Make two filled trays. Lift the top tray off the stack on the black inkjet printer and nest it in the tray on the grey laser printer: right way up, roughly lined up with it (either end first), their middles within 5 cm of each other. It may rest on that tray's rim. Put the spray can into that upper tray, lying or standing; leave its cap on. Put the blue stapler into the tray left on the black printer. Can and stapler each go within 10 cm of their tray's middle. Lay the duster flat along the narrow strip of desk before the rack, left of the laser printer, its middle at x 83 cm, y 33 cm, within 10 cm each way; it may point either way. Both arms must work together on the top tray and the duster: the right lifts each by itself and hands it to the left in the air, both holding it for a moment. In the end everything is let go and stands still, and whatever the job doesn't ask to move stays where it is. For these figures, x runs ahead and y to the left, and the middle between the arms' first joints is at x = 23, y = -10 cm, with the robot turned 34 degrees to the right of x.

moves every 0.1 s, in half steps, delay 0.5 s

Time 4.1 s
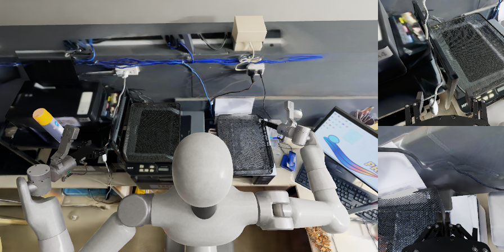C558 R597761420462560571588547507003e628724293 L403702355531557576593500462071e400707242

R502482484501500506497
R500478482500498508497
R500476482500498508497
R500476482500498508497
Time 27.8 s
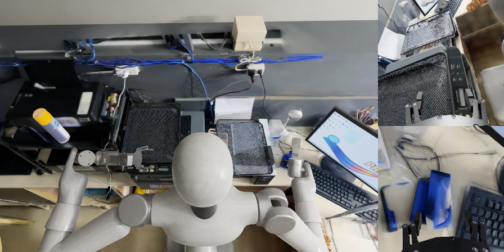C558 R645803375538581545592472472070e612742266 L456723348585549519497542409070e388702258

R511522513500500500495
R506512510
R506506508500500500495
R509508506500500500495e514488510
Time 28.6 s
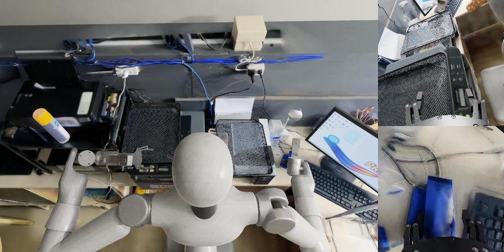C558 R648811379538581544591473470063e614742272 L456723348585549519497542409070e388702258

R498502500500500500460
R498504500
R498498500
R498492500
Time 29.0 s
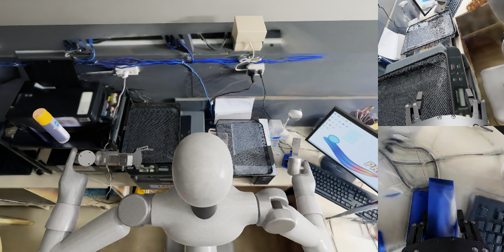C558 R649812380539581545591473470046e616740273 L456723348585549519497542409070e388702258

R499488498
R500486498500500502460
R505488497500500502463
R509490498500498500472
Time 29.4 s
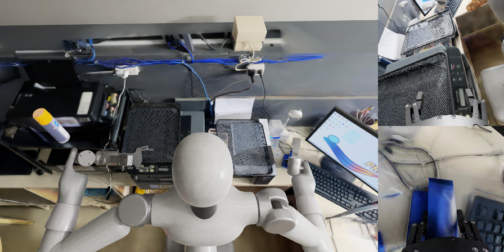C558 R650811380539580545591472470045e616740273 L456723348585549519497542409070e388702258

R517490498500500498473e517478498
R519490498500500498473e519478498
R522492495
R517494496
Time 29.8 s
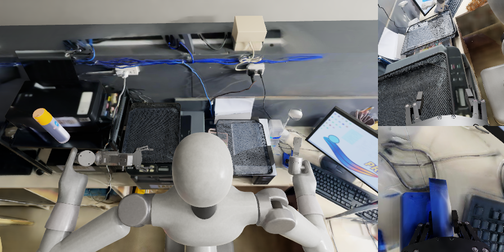C558 R650809380539581544591473470028e616740272 L456723348585549519497542409070e388702258

R517492498
R513492499
R510490502
R507490504
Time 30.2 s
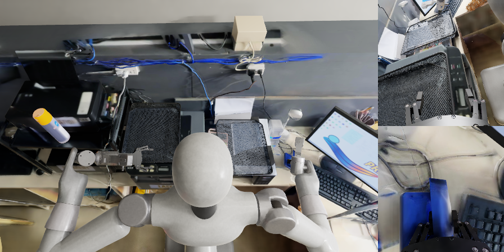C558 R652809379539581544592473470028e618737272 L456723348585549519497542409070e388702258

R505478503
R503470503
R503464505e514480495
R503464503e515478495
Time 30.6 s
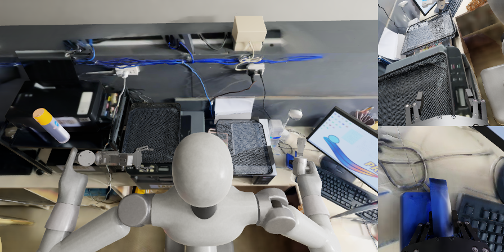C558 R654808378539581544591472471028e619735271 L456723348585549519497542409070e388702258

R505468503
R503482503
R501492502
R503494503
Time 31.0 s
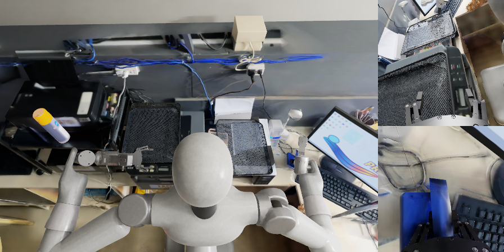C558 R654805378538581544592473470028e620734271 L456723348585549519497542409070e388702258

R503494503
R501496502
R501496502
R501496502
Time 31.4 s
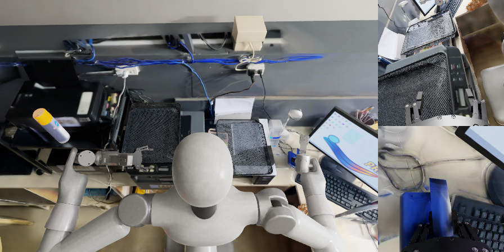C558 R654801378538581544592473471028e622732270 L456723348585549519497542409070e388702258

R501496502
R501496502
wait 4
R491486510510496500490e496500489
R468446531531486499490e485502459
R439390541551472494490e471500423
R417342530561460486490e460488398
R407320503555452476490e456474391
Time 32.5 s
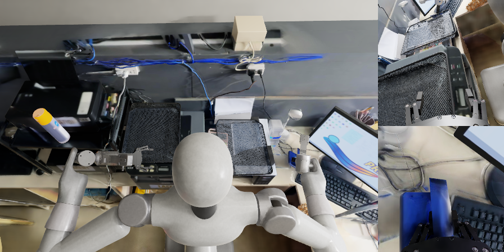C558 R655800378539581544591472470028e621732269 L456723348585549519497542409070e388702258

R409342478540454470490e459466404
R436402475522470478490e470472435
R474472481506490493490e486486472
R496500491
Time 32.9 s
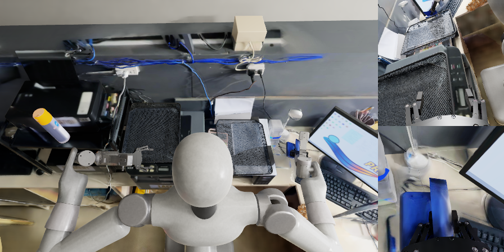C558 R646781387533562571594475478028e618731260 L456723348585549519497542409070e388702258

hold
hold
hold
R489496510502494499490e503502505
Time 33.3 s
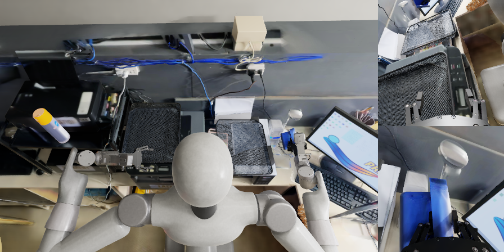C558 R631752386519536591593463496028e612727245 L456723348585549519497542409070e388702258

R453482534508478494490e512508519
R403468561515458487490e521514540
R359456575520440478490e532516557
R328460568520426470490e539514571
R312470546517418461490e541508580
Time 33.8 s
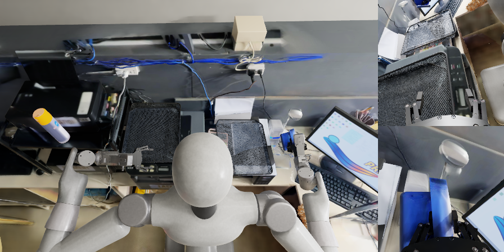C558 R630752386518536592593463496028e612726245 L456723348585549519497542409070e388702258

R319494517513416452490e538502581
R344520492511418445490e537494579
R383544472506426442490e532486571
R426554466503438445490e527482560
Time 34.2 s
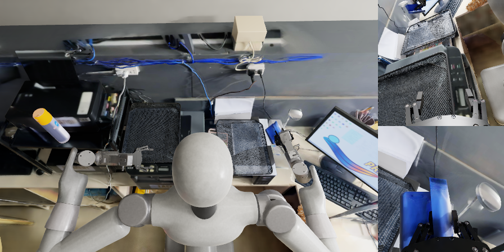C558 R607746397488525596583450523028e616728252 L456723348585549519497542409070e388702258

R463548473500456457490e520482544
R489532485500476473490e512488528
R499510496500492490490e505494512
hold
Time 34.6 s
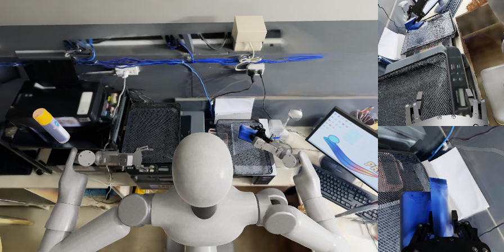C558 R573747399447528580541426554028e623729266 L456723348585549519497542409070e388702258

hold
hold
hold
R500498502500500500531
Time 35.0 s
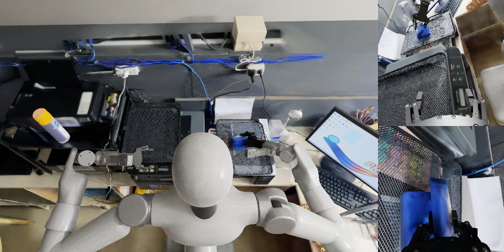C558 R563757392434547559496420560028e627726275 L456723348585549519497542409070e388702258

R500496502500500500531
R504492501500500500526
R508488500500500500508
R512494495
R512494491
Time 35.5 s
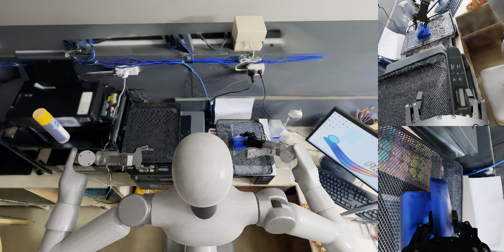C558 R563757392435548559495420560029e627725275 L456723348585549519497542409070e388702258

R513494489
R511496488
R509496490
R509498490
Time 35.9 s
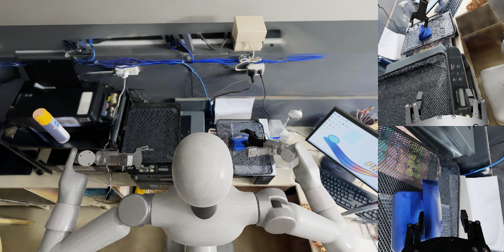C558 R564755392435547559496420560058e627725275 L456723348585549519497542409070e388702258

R508498492
R508498492
R508498494
R505502495
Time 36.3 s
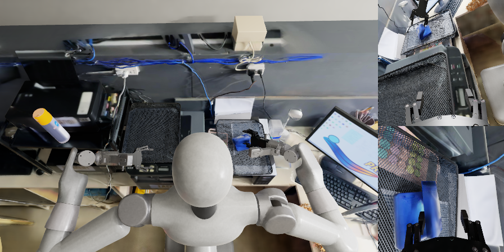C558 R566753391435548559495420560058e627724273 L456723348585549519497542409070e388702258

R502492499
R500480498
R500476500
R502490500
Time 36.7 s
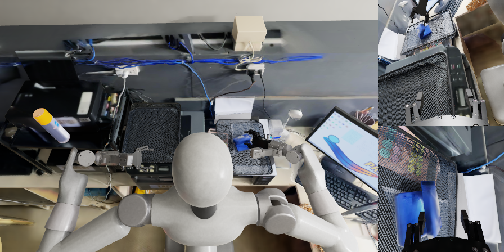C558 R567751389435548559495420559058e627724271 L456723348585549519497542409070e388702258

hold
R502504499
R502504499
R502506499
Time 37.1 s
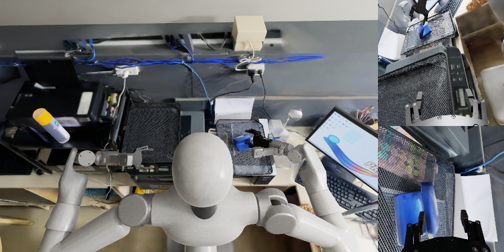C558 R568748389434547559496420560058e627723271 L456723348585549519497542409070e388702258

R500506498
R500506498
R500506498
R502506499
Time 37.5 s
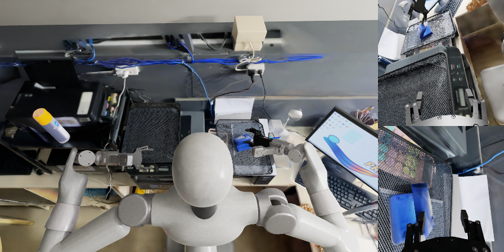C558 R568747389434547559495420559058e627723271 L456723348585549519497542409070e388702258

R502506499
R502506499
R502506499
R502506499
R502504500
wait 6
R507502497499502506500e496506493
R531506489494506523500e482522473
R571510476492516543500e461540448
R617518458494528558500e439548420
R658528433501540564500e421546401
R690538399509552560500e406534393
